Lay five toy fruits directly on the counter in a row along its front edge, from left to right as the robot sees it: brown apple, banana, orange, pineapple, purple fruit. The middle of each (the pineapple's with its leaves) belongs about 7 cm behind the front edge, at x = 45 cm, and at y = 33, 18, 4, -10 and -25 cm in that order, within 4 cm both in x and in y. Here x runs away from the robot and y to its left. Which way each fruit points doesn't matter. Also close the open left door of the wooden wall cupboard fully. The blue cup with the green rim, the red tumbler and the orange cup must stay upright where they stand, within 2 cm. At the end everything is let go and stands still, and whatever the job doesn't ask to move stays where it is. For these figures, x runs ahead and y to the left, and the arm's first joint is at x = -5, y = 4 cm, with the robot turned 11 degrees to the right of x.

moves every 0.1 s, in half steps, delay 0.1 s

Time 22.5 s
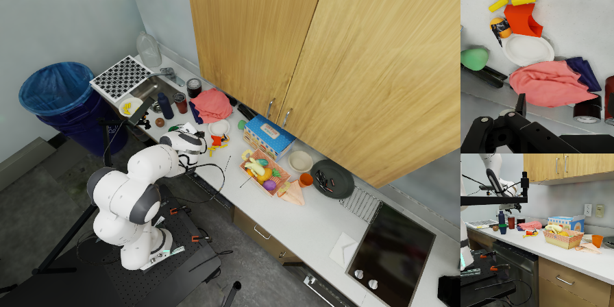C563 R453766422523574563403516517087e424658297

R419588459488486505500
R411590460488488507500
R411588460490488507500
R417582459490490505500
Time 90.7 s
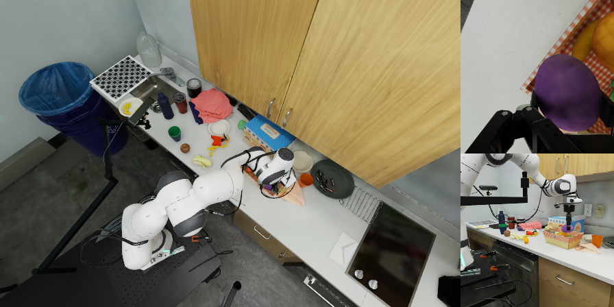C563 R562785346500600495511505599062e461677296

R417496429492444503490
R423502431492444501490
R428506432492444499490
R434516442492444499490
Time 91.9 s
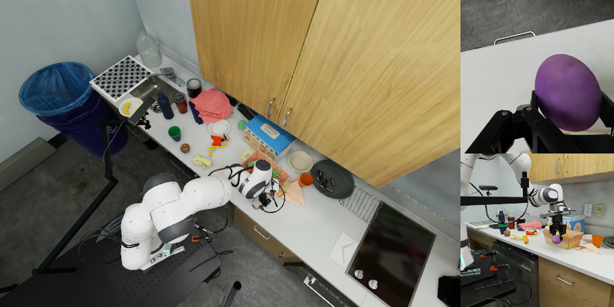C563 R544801327504597477436520574062e454670291

R495548508500470502490
R493538508502480502490
R492530506502486500490e504506508
R494528506502488500490e505506510
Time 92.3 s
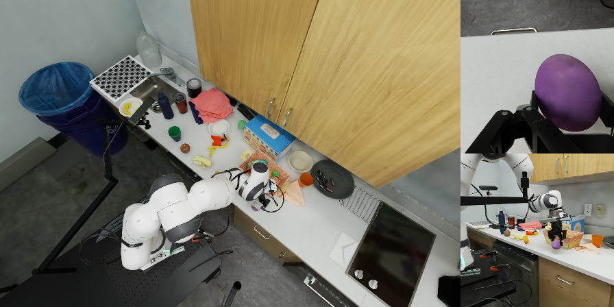C563 R543809327506597476426520565062e458674291

R494528504502488498490
R494528502502490498490
R494528502502490498490
R494528500502490500490
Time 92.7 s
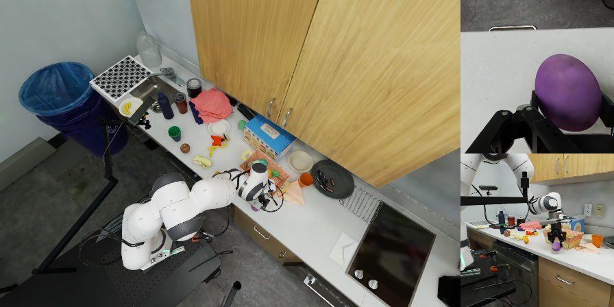C563 R543812327506597475424521562062e459675293

R494526500502490500490
R494520500504492500490
R496514502504494498490
R496510502504494498490
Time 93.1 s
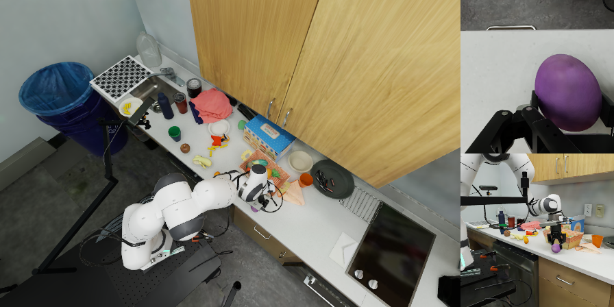C563 R543814327506597475423521561062e461676293

R496506502504494498490
R494506502504494498490
R494506502502494498490
R492506501
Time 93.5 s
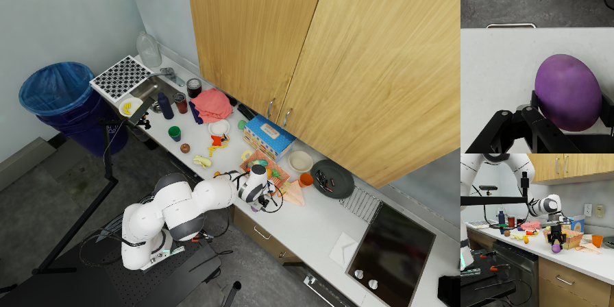C563 R543815327507597476423521561062e461676293

R494504500
R496500500
hold
R498496498
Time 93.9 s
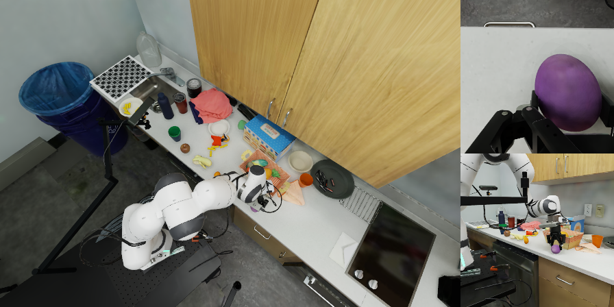C563 R543816328508597476422521559062e461676293

R500496498
R500496498
R500496498
R498496498
R498496498
R498496498
R498496500
R498496500500500500525
R498494500500500500525
R498494500500500500525
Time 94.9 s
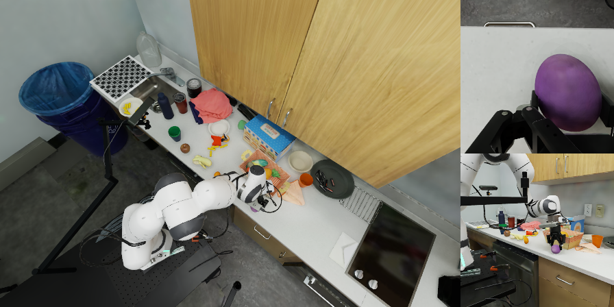C563 R543816328508597476422521559064e461676293

R498492500500500500521
R494468506500500500508
R493442510
R489420517502504502500
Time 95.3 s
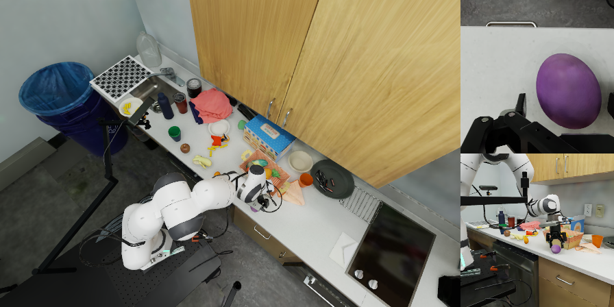C563 R543814328509597476422522559087e459675293

R483408519504506504500
R482406525510510505500
R484408527514514507500
R493426543516518507500
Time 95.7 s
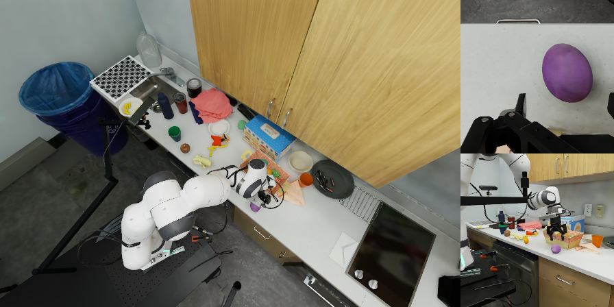C563 R543801331510597478424522561087e453670292

R502444556518518507500
R511464573518518507500
R522476587518518507500
R528484594518520507500
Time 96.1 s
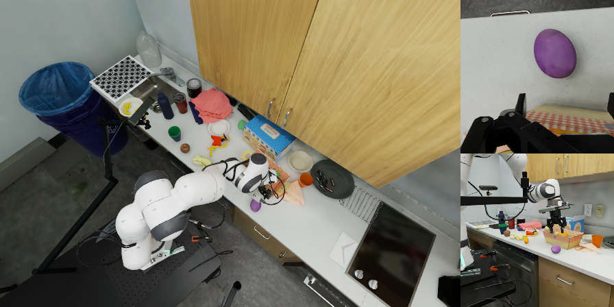C563 R543791337510598484428518567087e449667292

R533490602521522509500
R535496606521522509500
R537502608521522511500
R529508584515518511500
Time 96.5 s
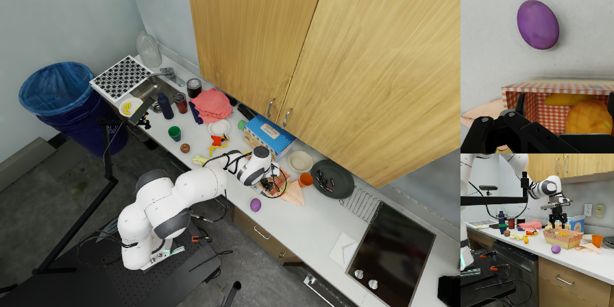C563 R547786349510599491433514573087e450668293

R527510578515516511500
R527508572515516509500
R525506571515516509500
R520508563513514509500
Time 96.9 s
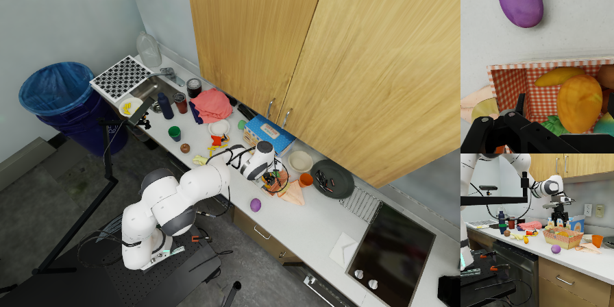C563 R550784357510599495436510576087e453671295

R518514557513514511500
R515520553513512511500
R515522549511512511500
R515524545511512511500
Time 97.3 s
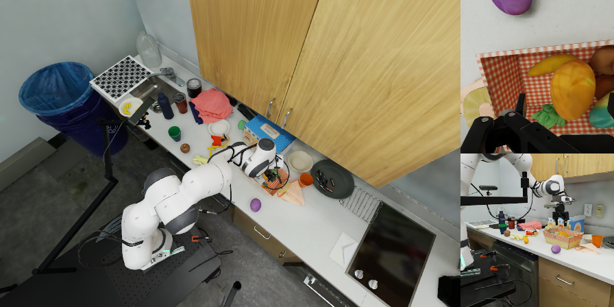C563 R552784362510599498439508579087e455672297

R515524545511512509500
R513524545513512509500
R513522545513512509500
R513520539511510509500
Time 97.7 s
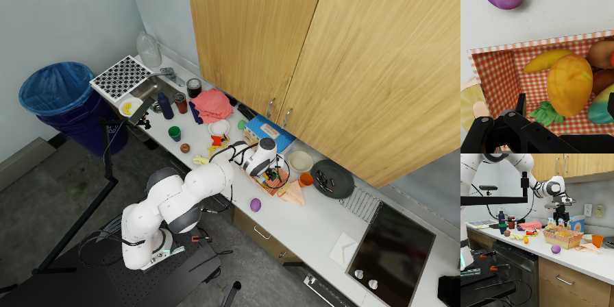C563 R553785364510600499441506580087e457674298

R512518535511510509500
R510518533511508509500
R510516529509508509500
R510516529508508507500
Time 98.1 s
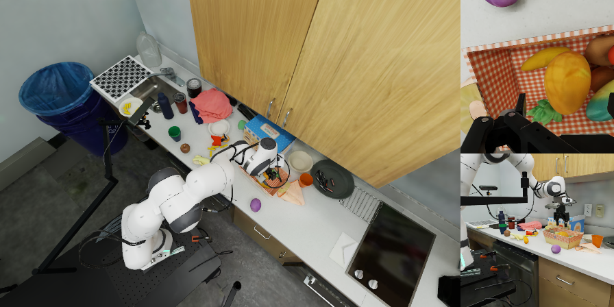C563 R553785366509600500442505581087e458675298

R508516530508508507500
R508514524506506508500
R509510515504504506500
R508502507
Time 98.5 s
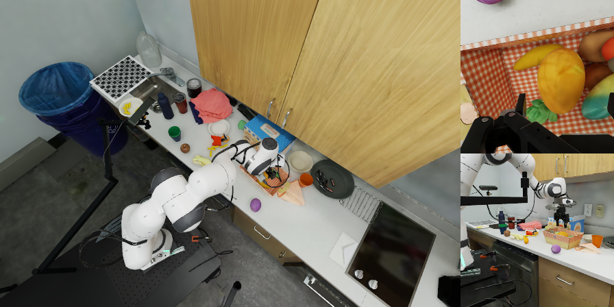C563 R553787368507600503443502582087e459676299

R506496502
R502494498
R498494494
R496496494
